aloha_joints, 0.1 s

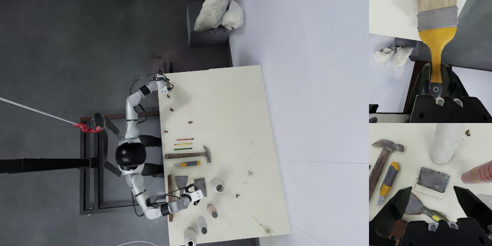R joints -68 -79 35 10 76 71 11, 344 -251 118, 53 18 -83, 31 -95 0, 82. L joints -86 104 -86 35 18 -18 -65, 201 510 142, 2 58 -81, -99 -7 -7, 21. Camera 283 -45 1360, 3 18 -98, 99 -11 1
[-1.509, 1.814, -1.504, 0.619, 0.320, -0.311, -1.136, 0.25, -1.180, -1.381, 0.610, 0.171, 1.334, 1.236, 0.188, 1.00]

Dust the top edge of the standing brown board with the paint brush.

[-1.484, 1.812, -1.523, 0.603, 0.280, -0.280, -1.113, 0.00, -1.180, -1.381, 0.610, 0.171, 1.334, 1.236, 0.188, 1.00]
